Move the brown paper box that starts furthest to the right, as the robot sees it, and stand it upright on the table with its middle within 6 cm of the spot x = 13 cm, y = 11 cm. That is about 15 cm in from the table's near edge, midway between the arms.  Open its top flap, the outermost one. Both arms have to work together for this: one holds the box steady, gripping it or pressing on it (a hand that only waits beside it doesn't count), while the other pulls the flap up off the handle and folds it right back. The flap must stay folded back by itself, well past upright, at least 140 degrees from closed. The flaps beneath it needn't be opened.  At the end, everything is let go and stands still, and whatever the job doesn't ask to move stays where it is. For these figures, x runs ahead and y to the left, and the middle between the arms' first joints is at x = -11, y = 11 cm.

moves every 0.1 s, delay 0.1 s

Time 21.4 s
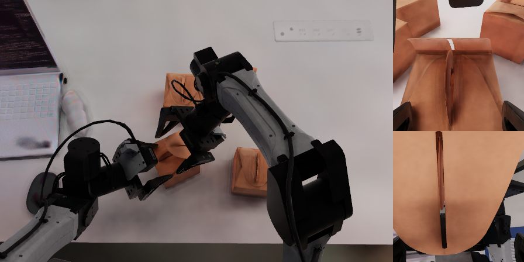C569 R482671302440570460552496415090 L480683303579544544548501412077

R497495511519505475488 L498507496497500501500
R502497512519505476488 L497507496497499501500
R507500514519505476488 L498507496497499501500
R511502514519504475488 L498507496497500501500
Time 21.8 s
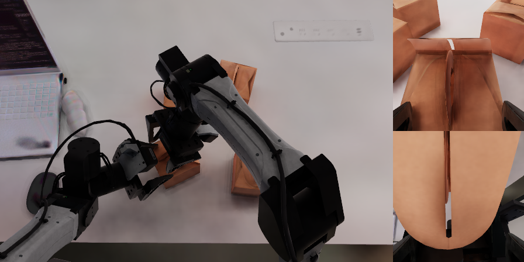C569 R479671301460587471551495414074 L480683303579544544548501412077

R519504518519504475488 L497507496497500501500
R525505521519503475488 L498507496497500501500
R537506527518503475488 L498507496497500501500
R544505532518502475492 L498507496497499501500
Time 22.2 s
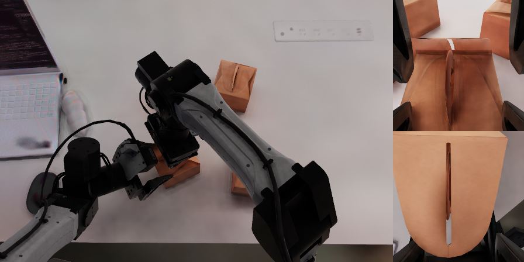C569 R482672303480597485550497414056 L480683303579544544548501412077

R538505526514502479500 L498507496497499501500
R543509524509502484500 L497507496497500501500
R551514528507502487500 L497507496497499501500
R549515527506502489500 L498507496497500501500
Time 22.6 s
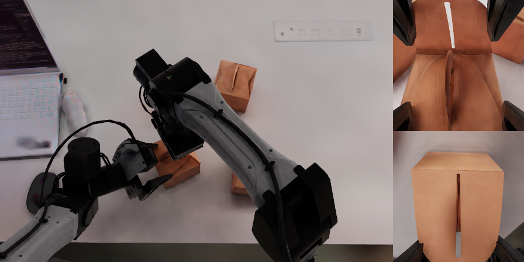C569 R488671308490599494550500413052 L480683303579544544548501412077

R550526528505502489500 L498507496497500501500
R538529525505499493500 L498507496497499501500
R522523520505498497500 L498507496497499501500
R516525519506498499500 L497507496497499501500
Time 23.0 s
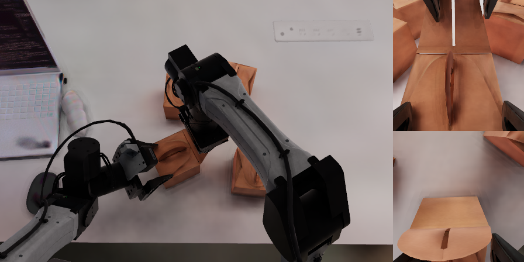C569 R502678313499600494547495412051 L480683303579544544548501412077

R513527520506498499500 L497507496497499501500
R511529517506499499500 L498507496497500501500
R508525517506499499500 L498507496497500501500
R506510516506499499500 L498507496497499501500
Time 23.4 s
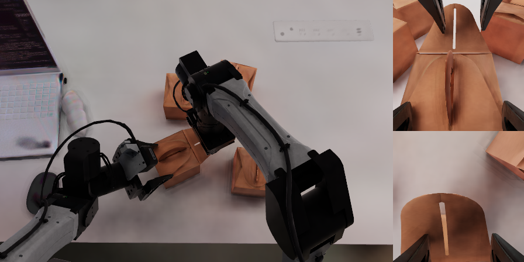C569 R505684314499600494548495412051 L480683303579544544548501412077

R506495516505499499500 L497507496497499501500
R508478515505500499500 L496493496502499499500
R509465515504500499500 L495478496506500496500
R511458512503501498500 L494465496510500493500
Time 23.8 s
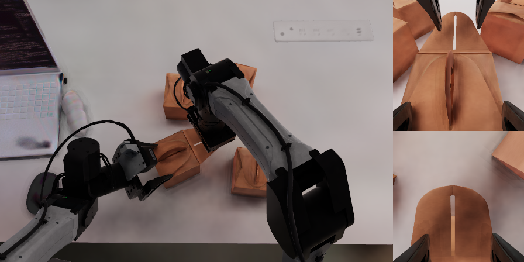C569 R505682317497600497549498413051 L479683302578544545549502413077

R514455508502500497500 L497453496514502490500
R516461505500500497500 L492441492517504489500
R517466503499500496500 L486432487520506488500
R515482502499500496500 L492443487516508489500
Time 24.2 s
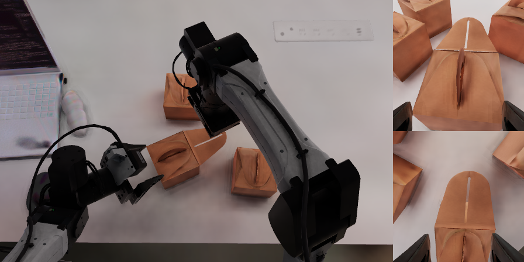C569 R506666320495600500549502413051 L472677301574541553556506417077

R512496502498500495500 L504459487512511491500
R509505502498500496500 L513471490508513492500
R507506506500500496500 L514472493509512493500
R506504508502500497500 L513469495511511493500
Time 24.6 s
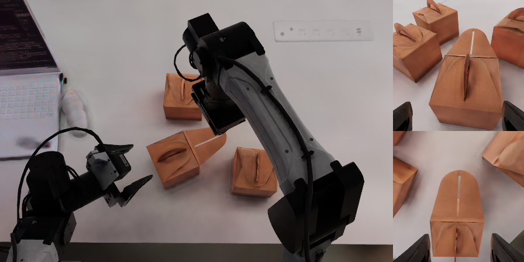C569 R508662318497600497549499413051 L469673299574537555558506419077

R506503510503500498500 L513465496513511493500
R505503509503500498500 L511467498512509494500
R503502508 L509472499510508495500
R501502506 L507478500508506496500
